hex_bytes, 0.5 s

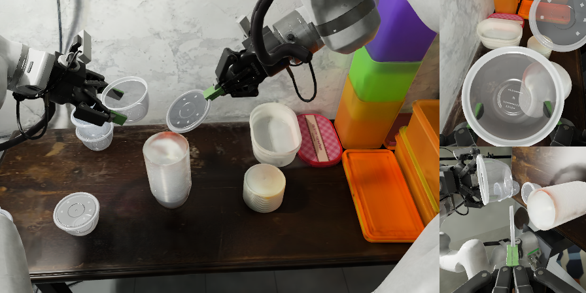R -16 490 582, -83 49 -26, 48 87 11, 1. L -208 552 609, 76 63 19, 26 -2 -97, 78. Camera 829, 0 74 67, 100 -1 0

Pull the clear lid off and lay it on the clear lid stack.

6F4A7D7457F982A811FFE86792C92F6657F7947816
